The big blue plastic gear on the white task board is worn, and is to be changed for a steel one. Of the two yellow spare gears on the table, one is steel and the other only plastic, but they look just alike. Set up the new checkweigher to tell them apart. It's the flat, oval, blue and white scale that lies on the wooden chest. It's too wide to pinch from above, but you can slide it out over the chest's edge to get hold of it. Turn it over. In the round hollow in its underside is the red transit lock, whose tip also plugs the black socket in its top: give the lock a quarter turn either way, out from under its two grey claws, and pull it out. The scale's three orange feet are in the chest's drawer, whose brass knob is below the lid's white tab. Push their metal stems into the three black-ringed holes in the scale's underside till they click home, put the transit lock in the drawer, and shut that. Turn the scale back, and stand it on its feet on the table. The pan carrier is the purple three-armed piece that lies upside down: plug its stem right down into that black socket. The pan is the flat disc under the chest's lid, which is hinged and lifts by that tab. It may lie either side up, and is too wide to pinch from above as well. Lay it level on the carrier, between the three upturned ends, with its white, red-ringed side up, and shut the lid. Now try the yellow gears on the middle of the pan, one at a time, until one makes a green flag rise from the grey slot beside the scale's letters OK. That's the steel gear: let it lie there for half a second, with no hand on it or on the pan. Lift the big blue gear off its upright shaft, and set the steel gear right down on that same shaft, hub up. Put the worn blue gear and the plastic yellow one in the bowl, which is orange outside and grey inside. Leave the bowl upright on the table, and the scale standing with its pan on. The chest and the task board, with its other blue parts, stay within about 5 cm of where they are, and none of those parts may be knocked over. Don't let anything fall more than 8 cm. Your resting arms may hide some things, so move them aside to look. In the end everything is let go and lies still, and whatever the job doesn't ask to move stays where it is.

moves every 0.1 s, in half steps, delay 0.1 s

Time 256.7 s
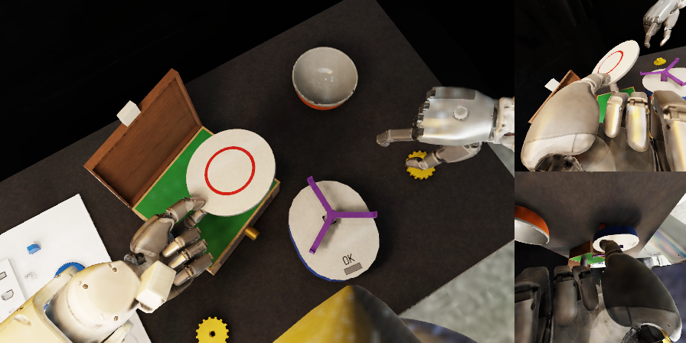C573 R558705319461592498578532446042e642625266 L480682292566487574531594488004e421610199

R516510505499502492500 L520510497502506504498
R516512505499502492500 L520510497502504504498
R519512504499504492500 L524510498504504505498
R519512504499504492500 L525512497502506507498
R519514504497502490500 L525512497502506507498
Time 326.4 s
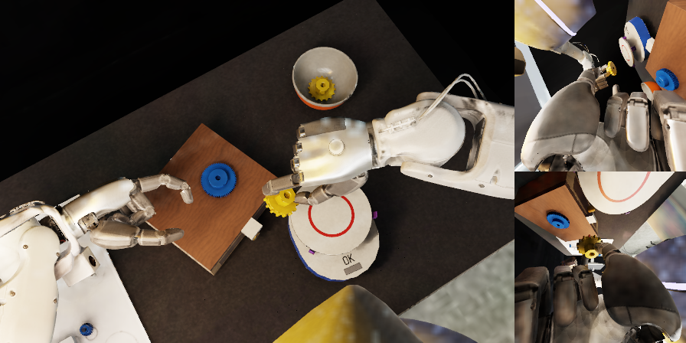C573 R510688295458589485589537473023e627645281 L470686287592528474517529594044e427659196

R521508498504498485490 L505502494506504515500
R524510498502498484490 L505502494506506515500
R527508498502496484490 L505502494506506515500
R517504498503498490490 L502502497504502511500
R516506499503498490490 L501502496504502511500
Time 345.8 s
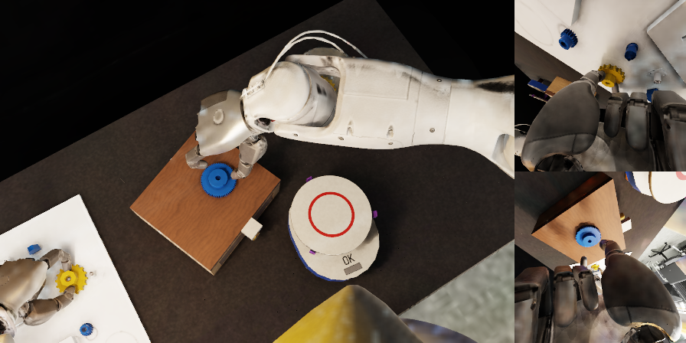C573 R483705312495599484594500466043e585639300 L415733269531595507466504594024e418646176

L500500497
hold
hold
L500500500500500500514
L500500500500500500509
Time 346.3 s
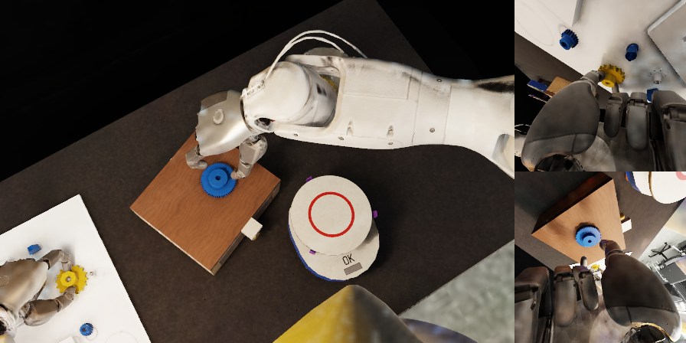C573 R483705312495599484594500466043e585639300 L415733269531595507466504594024e418646176

L498498499500500500512
L498496499500500500506
L497494498500500500513
L497490498500500500511
L497468498500500500505
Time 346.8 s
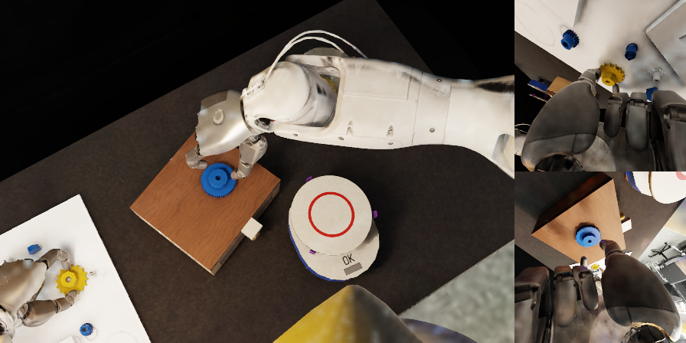C573 R483705312495599484594500466043e585639300 L415732269531595507466504594041e418645175

L495448496
L493432490
L493424482
L491420478
L493418480
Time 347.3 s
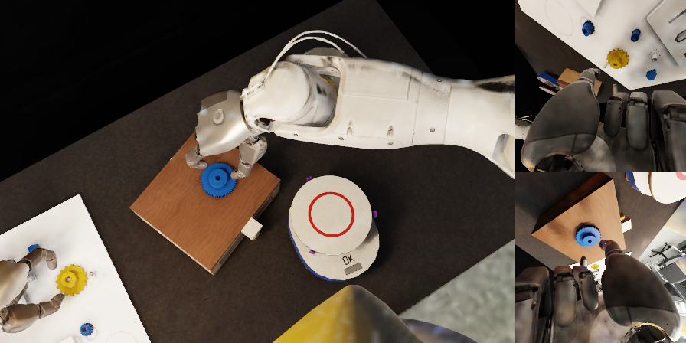C573 R483705312495599484594500466043e585639300 L414716266531595507466504594043e417638167

L493416480
L494416478
L495454486
L498490496
hold
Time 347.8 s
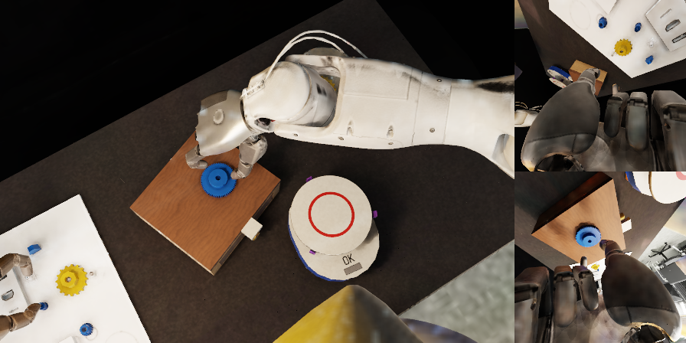C573 R483705312495599484594500466043e585639300 L413698262531595507466504594043e417632158

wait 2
R498504499499502502500
R498506499
R498508499
R498508499
R498506499
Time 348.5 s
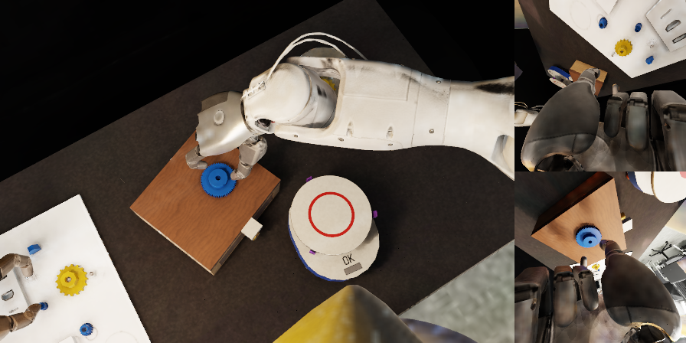C573 R483707312494598483594500465043e585640300 L413698261531595507466504594043e417632158

R498506499
R498508499
R500508500
R500508500
R498508499
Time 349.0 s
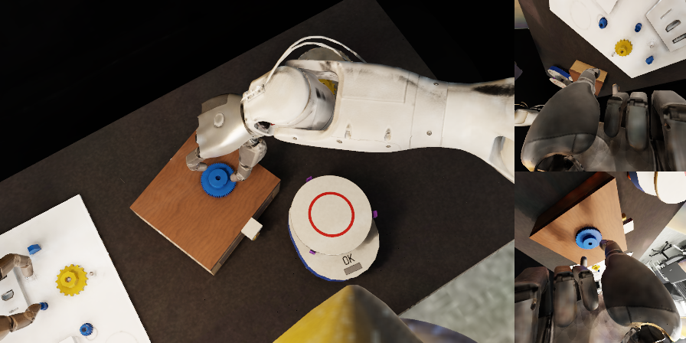C573 R483708311494598483594500465043e585641300 L413698261531595507466504594043e417632158

R498508499
R498508499
R498508499
R500508500
R500506500
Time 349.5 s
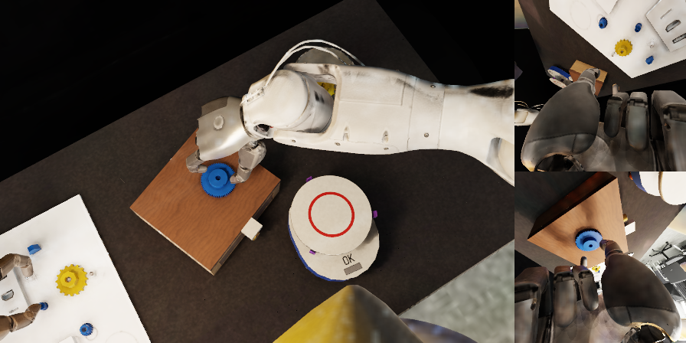C573 R483710311494598483594500465043e584642300 L413698261531595507466504594043e417632158

R498506499
R498508499
R500508500
R500508500
R500508500
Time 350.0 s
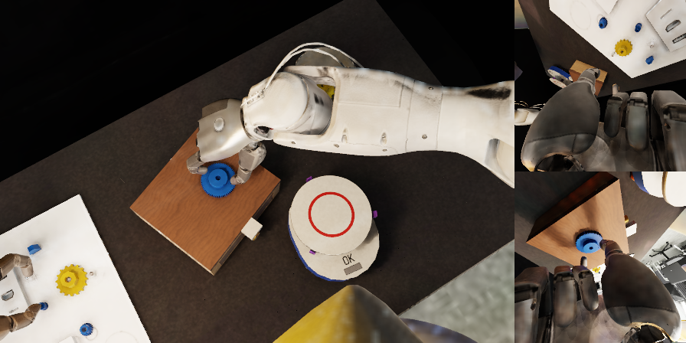C573 R483712311494598483594500465043e584642300 L413698261531595507466504594043e417632158

R500508500
R498506499
R498508499
R499508502
R500508500
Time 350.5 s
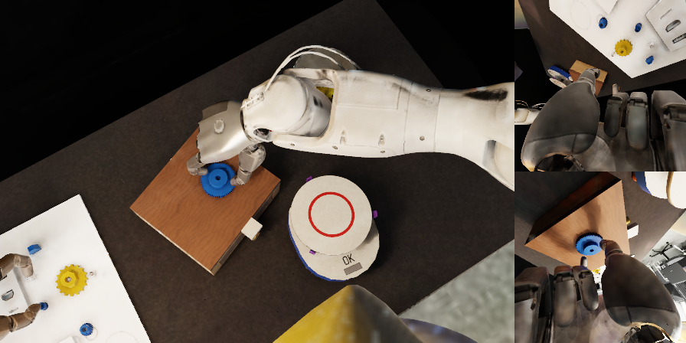C573 R482714311494598483594500465043e584643300 L413698261531595507466504594043e417632158

R498506499
R500506500
R500506500
R500506500
R498506499
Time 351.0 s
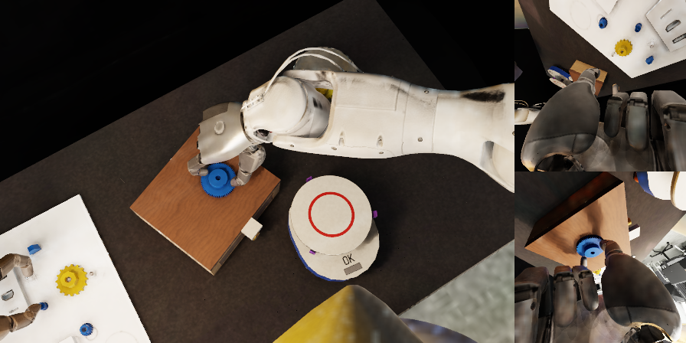C573 R482715311494598483594500465043e583644300 L413698261531595507466504594043e417632158

R498506499
hold
hold
hold
hold
R501498496502500501460
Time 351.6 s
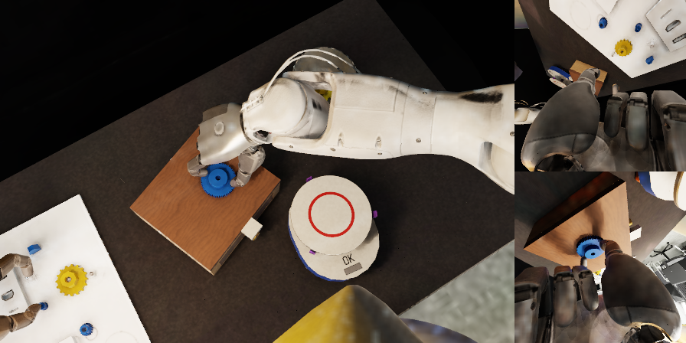C573 R482716311494598483594500465043e583644299 L413698261531595507466504594043e417632158

R500498493502500501460
R500500497500500500471
R500500500500500500471
R500500500500500500471
hold
R500484500
R500470500
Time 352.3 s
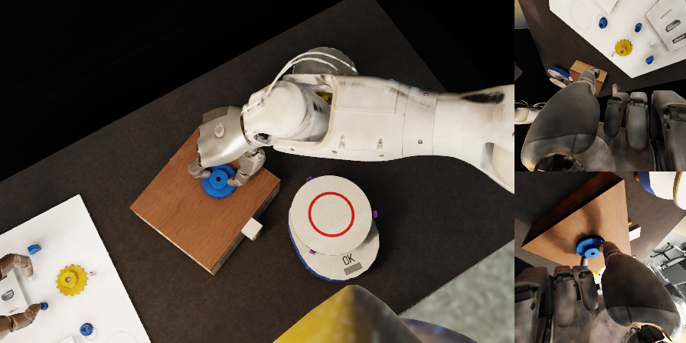C573 R482715310493598484594501465031e584644300 L413698261531595507466504594043e417632158

R502464501
R502464501
R500448500
R500434500
R500460500
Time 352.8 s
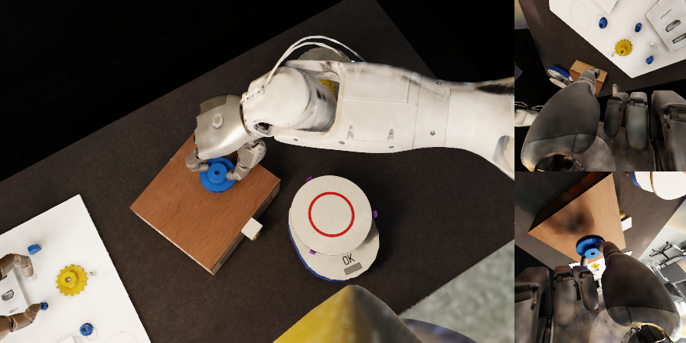C573 R482704310493598484594501465031e586640300 L413698261531595507466504594043e417632158

R500490500
hold
hold
R508504516497504500490e506502499
R531518561493516502490e518508496
R564532611490532503490e532512494
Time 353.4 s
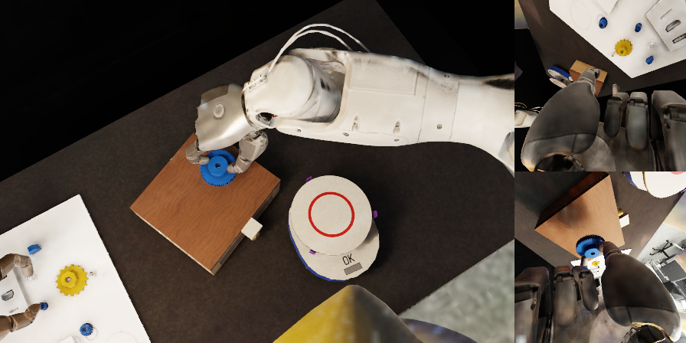C573 R484702314492598483593501462031e588638300 L413698261531595507466504594043e417632158

R601544649488546503490e544516491
R632550663489552504490e550518487
R656548658495552504490e551516486
R660540636498546503490e546512485
R640530601500536503490e535508487
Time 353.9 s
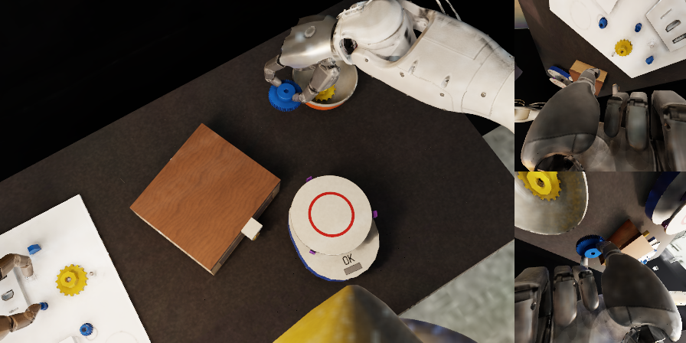C573 R517713354481596481568499427031e598642297 L413698261531595507466504594043e417632158

R591516559502524501490e523504493
R534506521500508500490e508502496
R505500504
hold
hold
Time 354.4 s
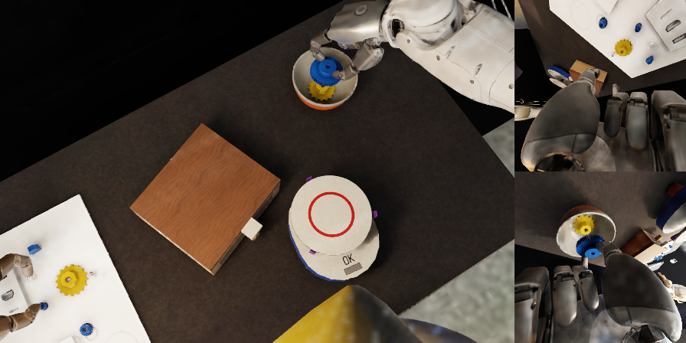C573 R532716365478596484557500418031e603643296 L413698261531595507466504594043e417632158

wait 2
R500512500
R500524500
R500528500499502502490
R500528500
R498516499
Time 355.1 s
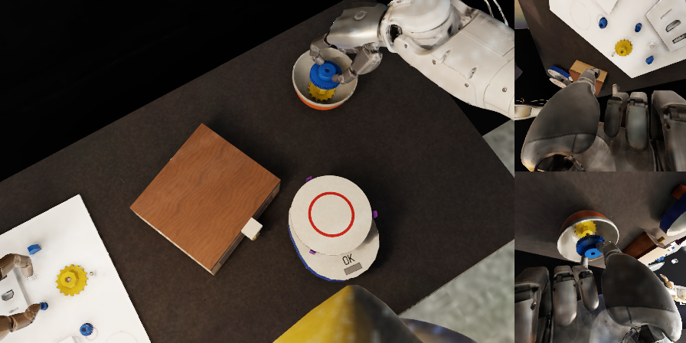C573 R532721365477596484557500418031e601645296 L413698261531595507466504594043e417632158

R496516499
R497524500
R498528499
R498524499
R498512499500500500515
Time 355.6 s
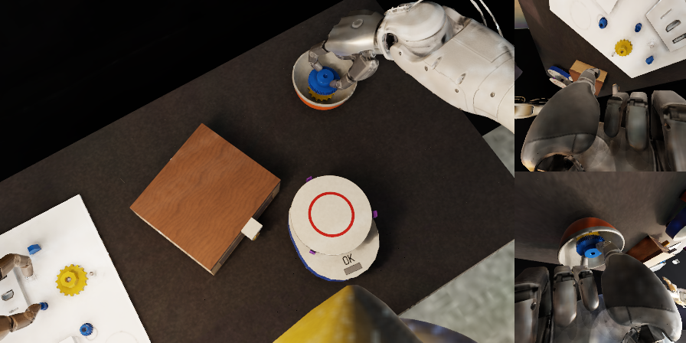C573 R532727365477596484557500418031e599648296 L413698261531595507466504594043e417632158

R498502499500500500515
R500500500500500500515
hold
hold
hold
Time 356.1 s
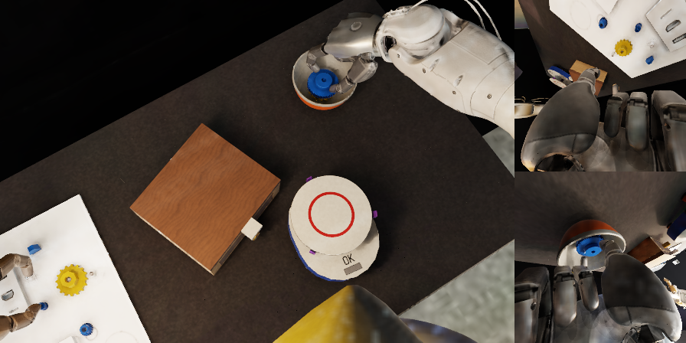C573 R532728365477596484557500418041e599648296 L413698261531595507466504594043e417632158

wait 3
R500466500
R500430500
R502414504
R503412502
R503408502
R503406502
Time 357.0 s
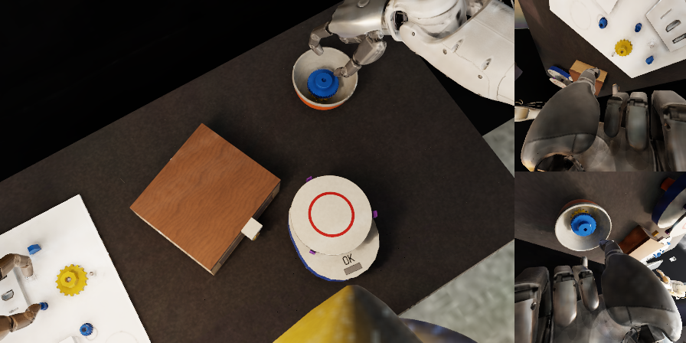C573 R532708364477596484557500418041e605641295 L413698261531595507466504594043e417632158

R502446501
R502488501
hold
hold
hold
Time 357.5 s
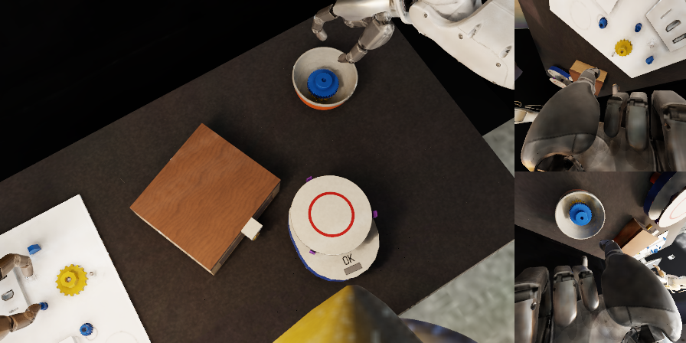C573 R532699365477596484557500418041e608636295 L413698261531595507466504594043e417632158

hold
hold
hold
hold
hold
